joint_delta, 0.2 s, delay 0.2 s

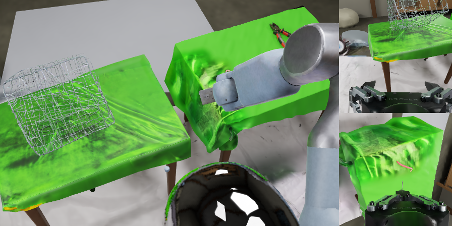R joints 67 70 -141 96 75 -35 7, 620 -390 140, 55 -43 -72, 79 -2 62, 1. L joints 110 -78 -73 -136 -17 34 39, 301 346 108, 79 -18 -59, -24 -97 -3, 103. Camera -79 106 1136, 55 -21 -81, -36 -93 0

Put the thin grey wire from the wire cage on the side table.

R363533473391525510558499
